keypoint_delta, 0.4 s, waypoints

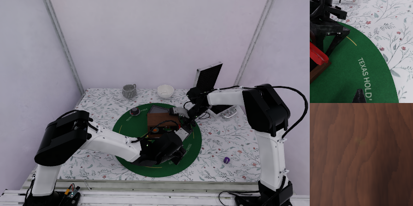R 126 612 526, -60 80 -3, -6 0 100, 86. L 119 584 377, 62 55 56, 65 4 -76, 0. Camera 655, 0 65 76, 100 0 0

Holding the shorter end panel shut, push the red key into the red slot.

R501500498504504515507503493 L485481540533486456544481463
